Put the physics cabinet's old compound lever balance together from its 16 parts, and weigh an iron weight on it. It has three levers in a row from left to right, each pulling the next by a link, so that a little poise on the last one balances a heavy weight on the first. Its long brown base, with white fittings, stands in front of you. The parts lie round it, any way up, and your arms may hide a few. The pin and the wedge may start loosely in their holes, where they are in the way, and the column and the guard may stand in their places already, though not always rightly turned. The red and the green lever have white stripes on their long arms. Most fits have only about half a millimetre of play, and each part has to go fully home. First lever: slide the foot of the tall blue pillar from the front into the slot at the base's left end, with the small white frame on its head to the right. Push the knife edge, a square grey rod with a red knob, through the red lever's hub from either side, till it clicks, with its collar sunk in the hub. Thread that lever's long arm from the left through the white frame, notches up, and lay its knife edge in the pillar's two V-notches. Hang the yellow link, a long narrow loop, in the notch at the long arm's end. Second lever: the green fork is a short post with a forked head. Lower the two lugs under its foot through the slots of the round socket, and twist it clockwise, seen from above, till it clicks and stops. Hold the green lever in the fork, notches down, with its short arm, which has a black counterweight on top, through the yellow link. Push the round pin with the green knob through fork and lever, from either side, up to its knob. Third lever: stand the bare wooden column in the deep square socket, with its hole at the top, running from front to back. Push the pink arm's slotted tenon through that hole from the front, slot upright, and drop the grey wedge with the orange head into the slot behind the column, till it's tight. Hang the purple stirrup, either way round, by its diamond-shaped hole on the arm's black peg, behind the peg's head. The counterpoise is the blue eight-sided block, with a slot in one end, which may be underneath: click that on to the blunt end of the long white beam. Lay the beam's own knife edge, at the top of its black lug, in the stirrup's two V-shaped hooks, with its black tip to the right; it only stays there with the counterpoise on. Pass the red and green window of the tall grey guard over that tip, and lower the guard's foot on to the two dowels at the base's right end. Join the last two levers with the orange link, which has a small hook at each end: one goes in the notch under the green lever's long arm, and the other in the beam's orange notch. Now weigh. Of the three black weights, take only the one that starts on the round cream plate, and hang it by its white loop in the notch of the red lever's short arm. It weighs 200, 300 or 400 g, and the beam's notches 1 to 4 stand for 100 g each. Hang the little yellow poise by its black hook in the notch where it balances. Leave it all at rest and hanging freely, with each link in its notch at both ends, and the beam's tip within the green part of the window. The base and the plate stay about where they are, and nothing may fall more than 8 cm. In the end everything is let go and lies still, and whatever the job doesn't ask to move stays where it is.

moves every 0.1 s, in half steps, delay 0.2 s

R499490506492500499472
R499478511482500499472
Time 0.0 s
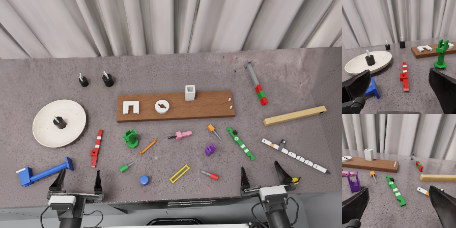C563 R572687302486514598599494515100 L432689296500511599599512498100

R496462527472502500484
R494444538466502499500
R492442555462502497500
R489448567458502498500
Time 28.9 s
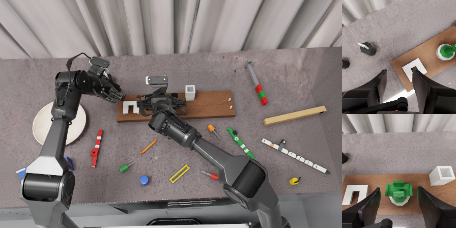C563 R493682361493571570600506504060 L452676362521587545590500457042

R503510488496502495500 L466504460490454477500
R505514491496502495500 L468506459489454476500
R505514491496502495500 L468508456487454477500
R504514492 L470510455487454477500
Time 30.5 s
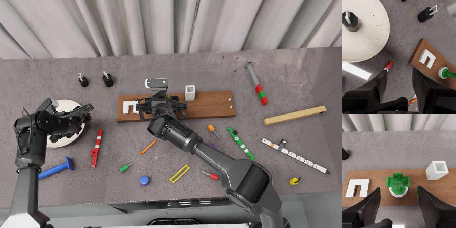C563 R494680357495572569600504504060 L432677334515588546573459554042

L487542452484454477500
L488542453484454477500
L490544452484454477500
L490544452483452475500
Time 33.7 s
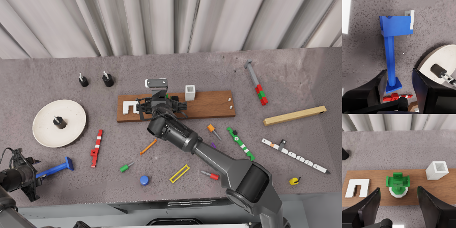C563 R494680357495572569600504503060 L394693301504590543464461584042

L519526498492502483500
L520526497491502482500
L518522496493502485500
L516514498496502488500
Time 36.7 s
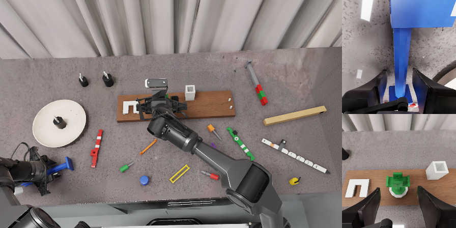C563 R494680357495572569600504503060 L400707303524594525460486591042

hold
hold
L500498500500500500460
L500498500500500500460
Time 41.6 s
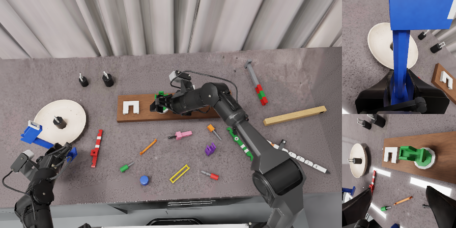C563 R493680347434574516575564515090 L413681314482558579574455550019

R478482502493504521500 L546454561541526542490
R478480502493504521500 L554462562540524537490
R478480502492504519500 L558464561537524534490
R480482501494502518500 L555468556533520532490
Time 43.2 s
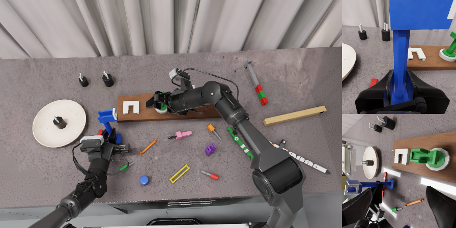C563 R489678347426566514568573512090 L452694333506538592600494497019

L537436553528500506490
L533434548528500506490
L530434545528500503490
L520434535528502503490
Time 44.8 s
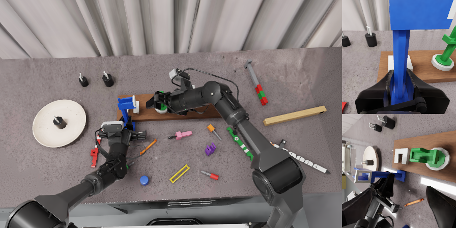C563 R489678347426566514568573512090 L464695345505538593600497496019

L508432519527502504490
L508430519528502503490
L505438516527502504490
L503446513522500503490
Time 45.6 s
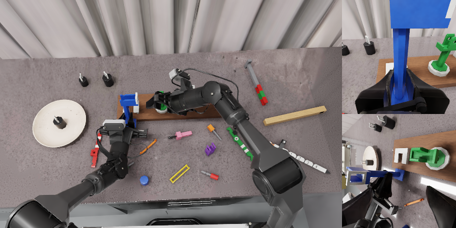C563 R489678347426566514568573512090 L465689347506529595600500494018

L498518494493500501490
L501522494491502502490
L501520494493502501490
L499518496493500501490
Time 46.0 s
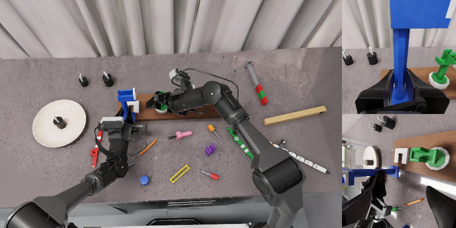C563 R489678347426566514568573512090 L465684349505523597600500495018

L498514497
L498510497
L499506498
L499504498
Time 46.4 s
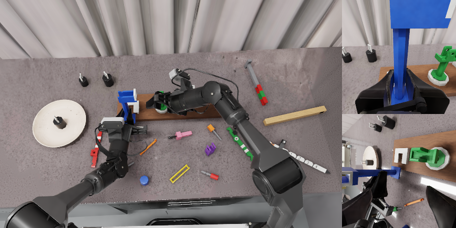C563 R489678347426566514568573512090 L465686348505526596600499495018

hold
hold
hold
L501508504503500500490
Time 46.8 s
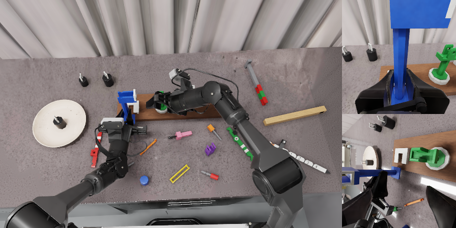C563 R489678347426566514568573512090 L465686348505526596600500495018

L501514507
L502518509506500501490
L502508509507500499490
L500506510507500499490
L500506510509500498490
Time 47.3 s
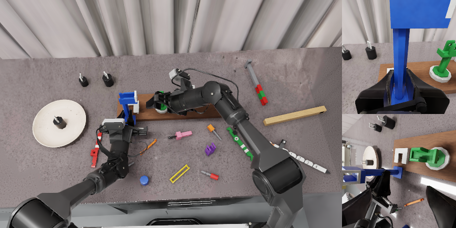C563 R489678347426566514568573512090 L465689348505527596600500495018

L500508510509500498490
L499508508507500499490
L498500507506500498490
L497498505
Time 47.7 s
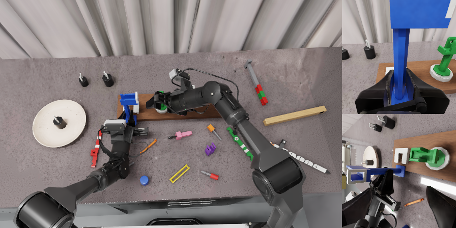C563 R489678347426566514568573512090 L465691349506524597600500494018

L497498502
L497498502
L497498502
L497498502
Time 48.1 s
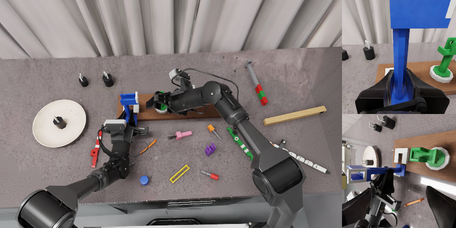C563 R489678347426566514568573512090 L465691350506523597600500494018

hold
hold
hold
hold
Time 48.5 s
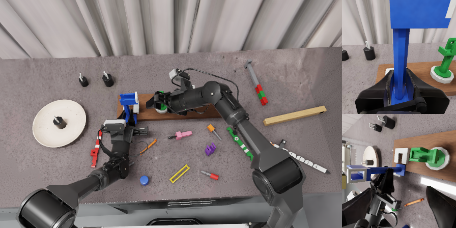C563 R489678347426566514568573512090 L465691350506523597600500494018

hold
L502502499
L506504498498500501490
L506502498
L506502498
L505502503
L506502508
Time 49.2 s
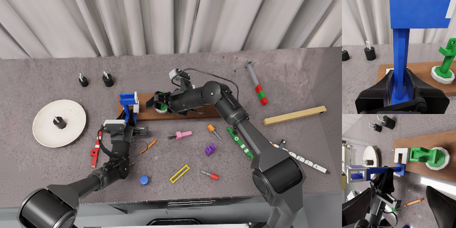C563 R489678347426566514568573512090 L465691350505522597600500495018

L504502512
L502502516
L504502518
L506502518
L506502513
L505502509
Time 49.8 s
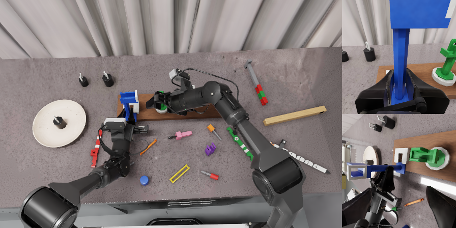C563 R489678347426566514568573512090 L465691352505522597600500495018

L504502505
L505502503
L505502503
L505502503
L504502502
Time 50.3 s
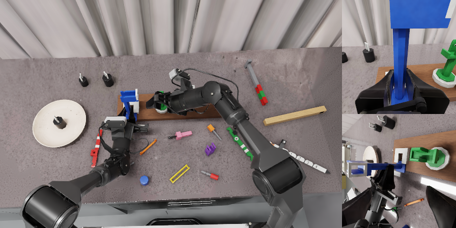C563 R489678347426566514568573512090 L465691353505522597600500494018

hold
hold
hold
L502500499503500500490
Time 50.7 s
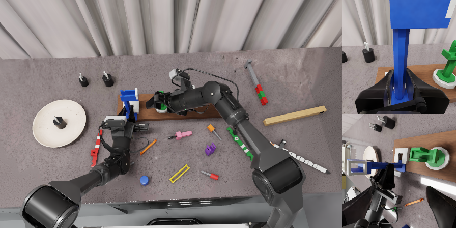C563 R489678347426566514568573512090 L465691353505523597600500494018

L500498497
L501496504
L500496510
L500496510
L500496513
L500496516
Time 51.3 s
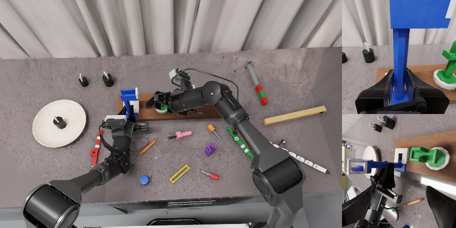C563 R489678347426566514568573512090 L465691354505522597600500495018

L500496513
L498496514
L500496516
L501496514
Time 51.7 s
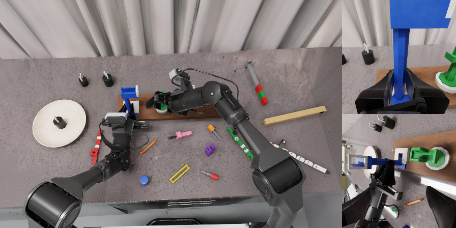C563 R489678347426566514568573512090 L465691356505522597600500495018

L499496508
L500496503
hold
hold
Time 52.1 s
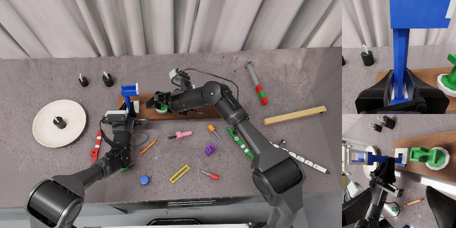C563 R489678347426566514568573512090 L465691358505522597600501495018

L500498500502498499490
L500498497
L500496503
L500496510
L500496513
L500496516
L498496517
L500496516
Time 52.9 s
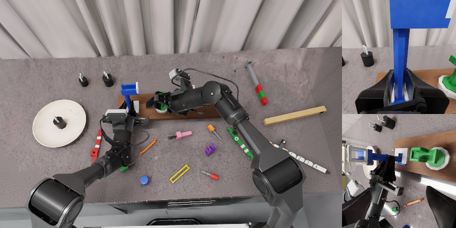C563 R489678347426566514568573512090 L465691360505522597600500495018

L500496510
L499496506
hold
hold
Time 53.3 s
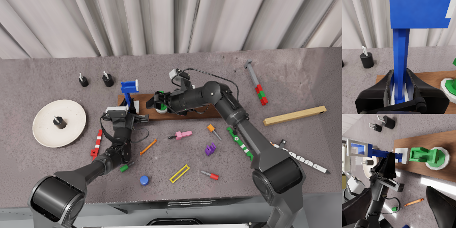C563 R489678347426566514568573512090 L465691362504522597600500496018

hold
hold
L500498500
L502498499
L502498499500502500514
L502498499500502500514
L502498499500500500512
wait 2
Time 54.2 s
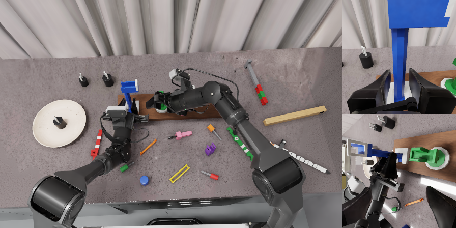C563 R489678347426566514568573512090 L465692362505522597600500495031

hold
hold
hold
hold
hold
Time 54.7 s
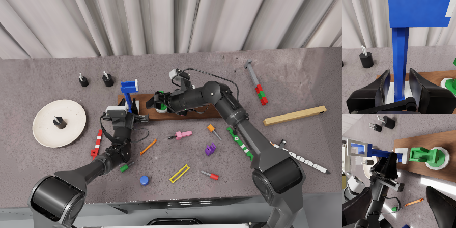C563 R489678347426566514568573512090 L465692362505523597600500495031

hold
hold
hold
hold
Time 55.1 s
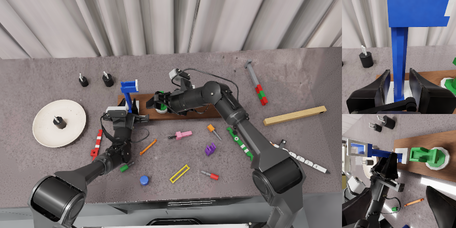C563 R489678347426566514568573512090 L465692362505523597600500495031

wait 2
L499498493
L499498483
L497498467
L496500453496500501500
L494500444
L494502441
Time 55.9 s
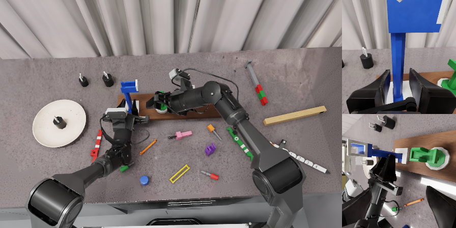C563 R489678347426566514568573512090 L465690359505521598600500495031

L476508440496500501506
L457514442497500502506
L443516441494502502500
L439518439494502502500
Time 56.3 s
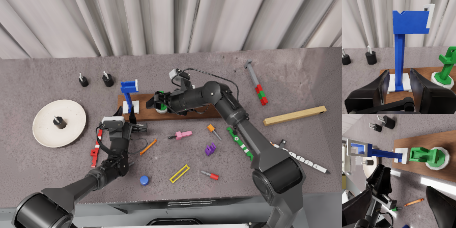C563 R489678347426566514568573512090 L464687350505521598600499495035

L449516439486510501500
L460518440474516500500
L474524441461522503500
L481532444451522506500
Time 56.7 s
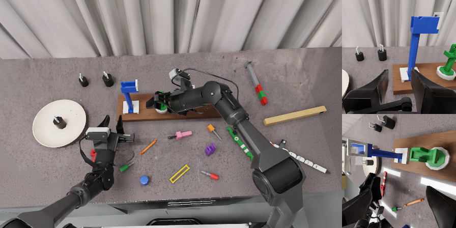C563 R489678347426566514568573512090 L454685340507521597600498494037

L481542447443516509500
L479542451442512508500
L476546453441504506500
L474552454440500504500
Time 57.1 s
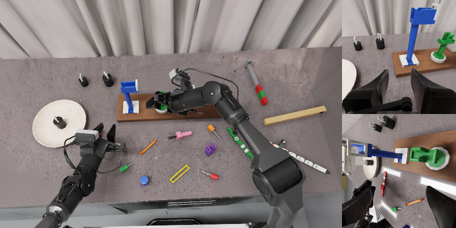C563 R489678347426566514568573512090 L450684331516540590599497483037

L470558452438494506500
L467560452439494507500
L466560448438492506500
L467560445438490506500
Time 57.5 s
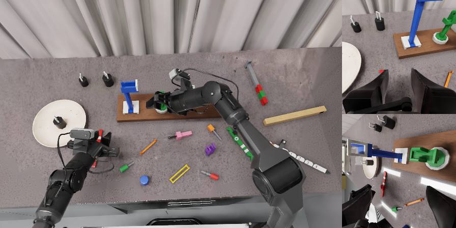C563 R489678347426566514568573512090 L446687324516563576598497482037

L467562436437490507500
L466564435437490507500
L475558446447492504500
L479552451453492502500
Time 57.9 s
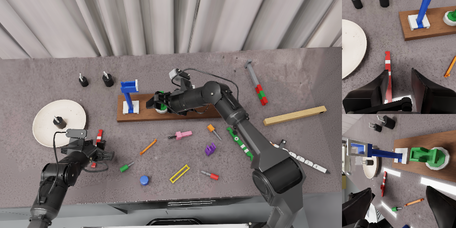C563 R489678347426566514568573512090 L441690317510579560599498486037

L481548451456492502500
L481546451456492502500
L483544452458492502500
L488542459463494501500
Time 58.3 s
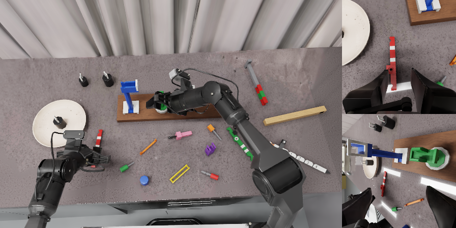C563 R489678347426566514568573512090 L438692312507587549599498489037

L489542460464494500500
L489542460464494500500
L490540459464494500500
L489540457463494501500
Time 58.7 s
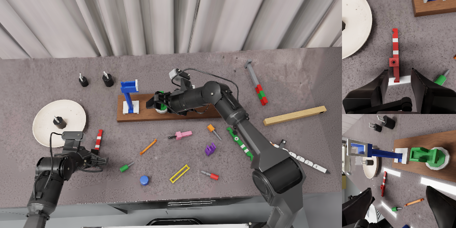C563 R489678347426566514568573512090 L437693309505590542600499490037

L490540459464494500500
L493538462466494499500
L495538468470494498500
L496536470472494497500
